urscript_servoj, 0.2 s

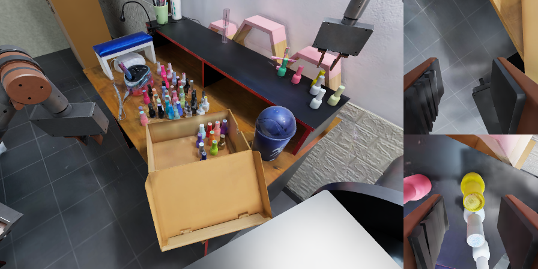R joints -15 3 39 -74 84 112 52, 550 -741 274, 0 -1 -100, -82 -58 0, 37. L joints -145 -95 137 -91 -36 119 -52, 617 112 204, 16 -7 -98, -36 -93 0, 33. Torso joints 542. Base. Head -25 50. Camera 146 -35 659, 58 -27 -76, -43 -90 0
servoj([-0.2695, 0.0512, 0.6733, -1.2879, 1.4629, 1.9508, 0.9161]) # right
rq_move(125) # right
servoj([-2.5261, -1.6568, 2.3923, -1.5900, -0.6289, 2.0839, -0.9074]) # left
rq_move(136) # left
set_torso([0.542])
set_base([0.000, 0.000, 0.0000])
set_head([-0.4359, 0.8721])

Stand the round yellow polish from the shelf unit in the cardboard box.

servoj([-0.2980, 0.0365, 0.6438, -1.3028, 1.4904, 1.8936, 0.9236]) # right
rq_move(148) # right
rq_move(138) # left
set_base([0.000, 0.000, -0.0001])
set_head([-0.4344, 0.8708])
